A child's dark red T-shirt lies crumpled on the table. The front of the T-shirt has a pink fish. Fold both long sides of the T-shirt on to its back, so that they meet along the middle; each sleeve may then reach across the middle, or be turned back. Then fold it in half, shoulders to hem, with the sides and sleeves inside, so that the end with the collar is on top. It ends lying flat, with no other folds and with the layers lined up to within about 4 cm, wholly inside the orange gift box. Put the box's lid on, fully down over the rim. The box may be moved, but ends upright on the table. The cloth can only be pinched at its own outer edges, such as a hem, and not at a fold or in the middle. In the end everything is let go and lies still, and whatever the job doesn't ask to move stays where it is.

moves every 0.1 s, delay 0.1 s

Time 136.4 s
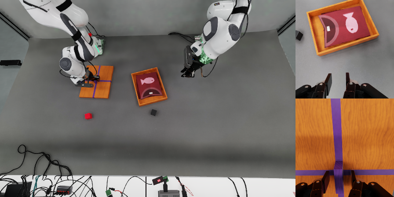C570 R384729375502597523400500507045e365570427 L550684358462593501504500600031e612566455

R500498501
R500498501
R500498501
R500498502
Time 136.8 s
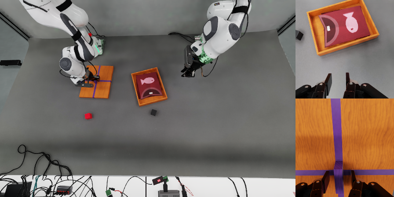C570 R384729375502597523400500506045e365570428 L550684358462593501504500600031e612566456

R500498501
R500498502
R500499502
R500499502
R499500502
R499500502
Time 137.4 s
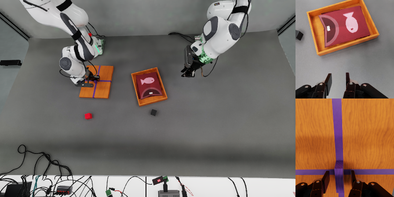C570 R384728375502597523400500506045e365569428 L550684358462593501504500600031e612566456

hold
hold
hold
hold
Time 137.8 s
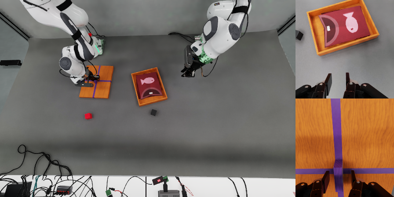C570 R384728375501597523400500506045e365569428 L550684358462593501504500600031e612566456

hold
R501500500500499500460
R501500500500499500460
R500500500500499500460
R500501499500500500474
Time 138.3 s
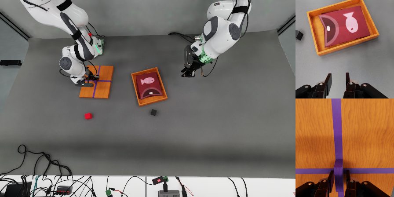C570 R384728375501597523400500506021e365569429 L550684358462593501504500600031e612566456

R500501499500500500485
R500501499500500500485
R500501499500500500485
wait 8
R500485499
R500470499
R505454499
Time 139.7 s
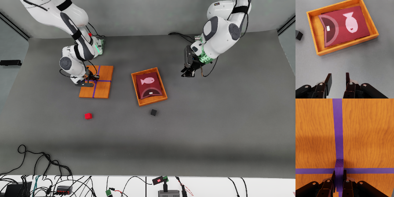C570 R384728375501597523400500506015e365569430 L550684358462593501504500600031e612566456

R511441497499499500490
R532446495498498499490
R553456495498497498490
R571472496499496498490
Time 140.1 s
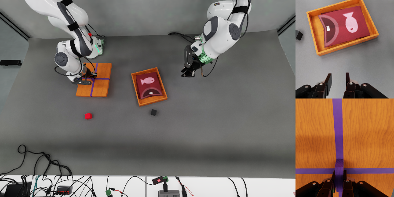C570 R386715374499597523400498503015e365567440 L550684358462593501504500600031e612566456

R581484497501496498490
R584491496502496498490
R584495494503496497490
R585498492504496497490
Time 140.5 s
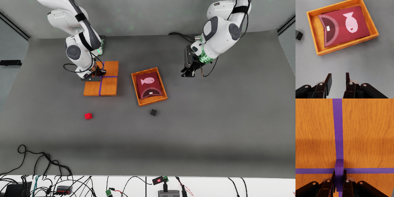C570 R406708373496598519400497497015e368567443 L550684358462593501504500600031e612566456

R585500491505496497490
R585501490505495497490
R584502489505494498490
R583503489505494499490
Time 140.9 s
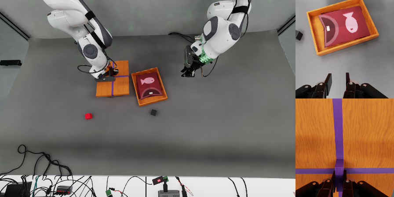C570 R429706371497598519400499492015e373569434 L550684359462593501504500600031e612566456

R583504489504494499490
R584505489504494499490
R584505489504494499490
R584506489504494499490
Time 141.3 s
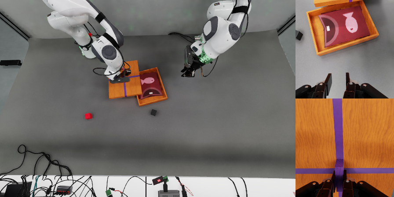C570 R450706368496598519401499485015e379574422 L550684359462593501504500600031e612566456

R585506489505494499490
R585507489505494499490
R584507489504494500490
R570516490504495500490
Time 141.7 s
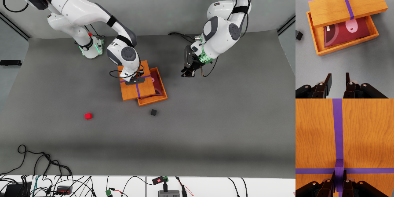C570 R472706366495598519402499478015e388582411 L550684359462593501504500600031e612566456

R556525491504496500490
R535524493504498500490
R520518494503500500490
R511508496
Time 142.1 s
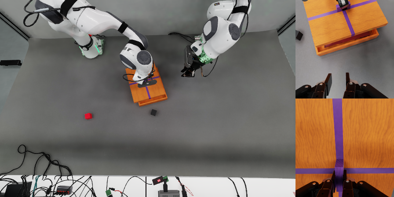C570 R486712364493598520404499473015e397591404 L550684358462593501504500600031e612566456

R508501498
R507498500
R507498501
R506500502
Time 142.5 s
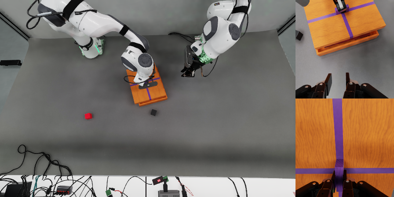C570 R487713363493598520403499474015e398593402 L550684358462593501504500600031e612566456

R505501502
R504503502
R503503501
R502502501
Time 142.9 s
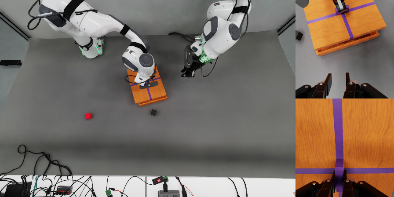C570 R488713363493598521403499474015e399594402 L550684358462593501504500600031e612566456

hold
R501498502
R500498502
R500498501
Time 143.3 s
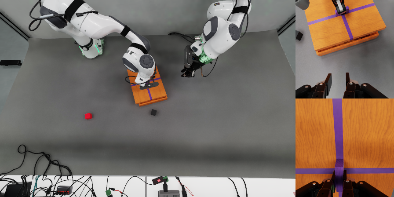C570 R489713363493597522403499474015e399595402 L550684358462593501504500600031e612566456

R499498501
R498498500
R498499500
R498499501
R498499501
R499499501
R499499501
R499499501
R499499501
R499499502
R500502501499500497490
R501505500498500494490
R502507499497500492490
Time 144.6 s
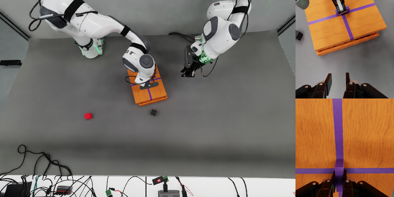C570 R489713363495597522403500475015e399595401 L550684358462593501504500600031e612566456

R500508499497499493490
R497508500497499495490
R497507500497498496490
R498507501498497497490
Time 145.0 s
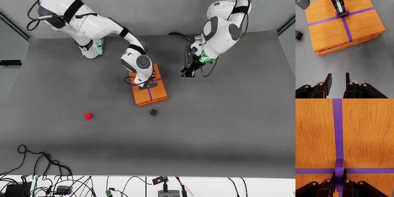C570 R490716363500598521403505477015e398594401 L550684358462593501504500600031e612566456

R498507500498497497490
R501505498498497498490
R504504495498497498490
R505503494498497498490
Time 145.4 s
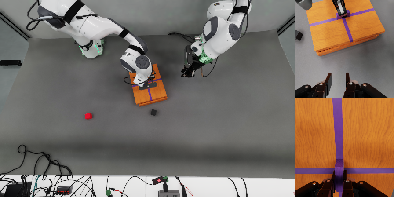C570 R490718363500598520403505477015e398594401 L550684358462593501504500600031e612566456

R508503492498497498490
R510503491498497498490
R513503490498497498490
R512504490499497498490
R513505491499497499490
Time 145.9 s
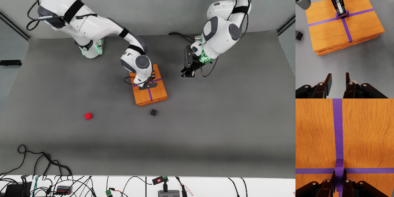C570 R491717362501598520403506477015e398594401 L550684358462593501504500600031e612566456

R514507491499497499490
R514508492499497499490
R512508492499497500490
R510509493499497500490
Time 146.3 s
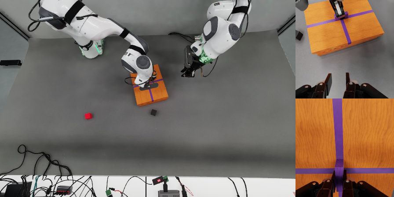C570 R493716361502598520403507477015e398595400 L550684358462593501504500600031e612566456

R510509492499497501490
R510510492499497501490
R510511492499497502490
R510513492499497503490
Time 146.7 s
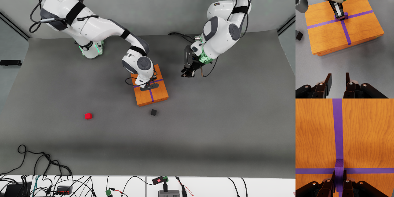C570 R493717361501598521403506477015e399596400 L550684358462593501504500600031e612566456

R510513492500497503490
R510514492500497504490
R509514491499497504490
R508515491499497504490
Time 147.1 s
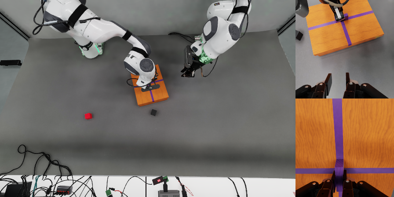C570 R494718362498597523403504477015e401599399 L550684358462593501504500600031e612566456

R507515491498498503490
R507515491498498503490
R506515491498498503490
R506514491497498502490
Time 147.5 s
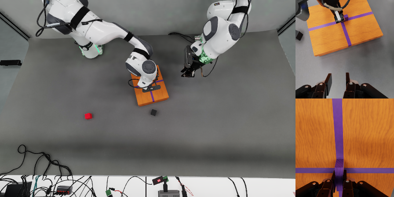C570 R494719362496597525403502476015e402601398 L550684358462593501504500600031e612566456

R506514491497498502490
R506513491497498501490
R505512491497498501490
R505512491496498501490
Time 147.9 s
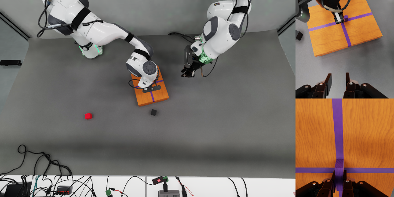C570 R494720362495597525403502476015e403602398 L550684358462593501504500600031e612566456

R505512491496498501490
R505510492497498501490
R505507494
R503504496
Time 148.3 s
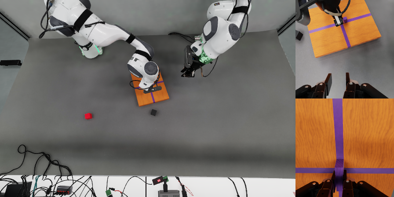C570 R495722360494597523403500475015e405603398 L550684358462593501504500600031e612566456

R502501498
hold
hold
hold
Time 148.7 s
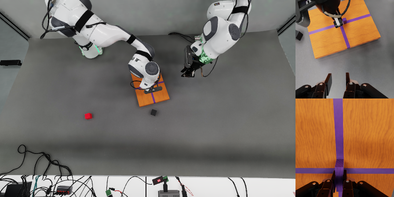C570 R495723360494597523403500474016e405604398 L550684358462593501504500600031e612566456

R500500500500500500535
R499499500500500500535
R499499500500500500535
R498500502501500500524
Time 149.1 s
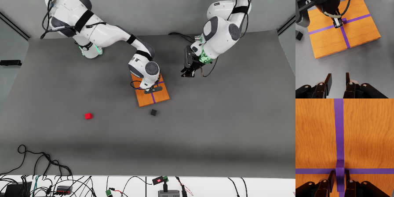C570 R496723359494597522403500474032e405604398 L550684358462593501504500600031e612566456

R497483503501500501511
R497466503
R489445505
R480429510
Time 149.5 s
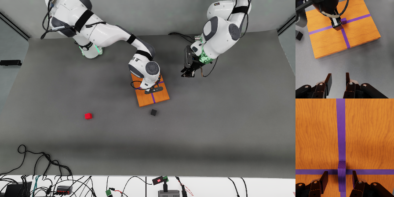C570 R497720358495598521403500474050e405603398 L550684358462593501504500600031e612566456

R465423516
R452425522503501500500
R446437525504500500500
R444449527504499500500
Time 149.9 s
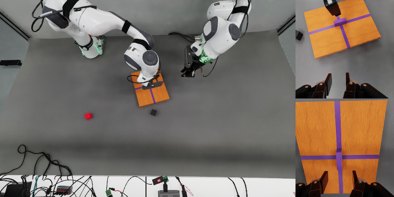C570 R493700357494598519403499475050e400594403 L550684358462593501504500600031e612566456

R455469525504498501500
R468484523504498501500
R479494522505498500500
R486498520505498500500
